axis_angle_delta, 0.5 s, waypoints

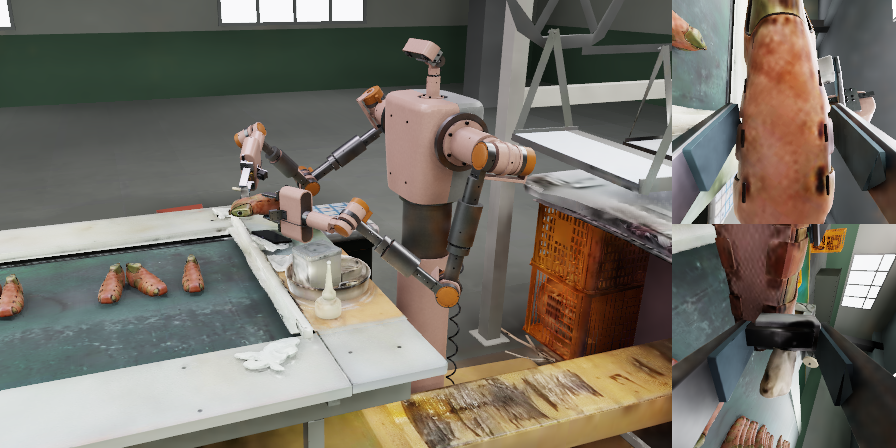R 580 -39 276, 37 83 -42, 12 40 91, 42. L 527 27 242, 46 -89 -1, 2 -1 100, 60. Camera 938 1743 827, -32 -88 -34, -94 34 0

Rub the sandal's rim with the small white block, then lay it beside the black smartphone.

right position: 0.5 -0.2 -0.1; rotation: -0.96 -0.18 -0.19 0.2; gripper: 0.0
left position: -0.3 -0.3 0.1; rotation: -0.15 -0.10 -0.98 0.5; gripper: 2.0
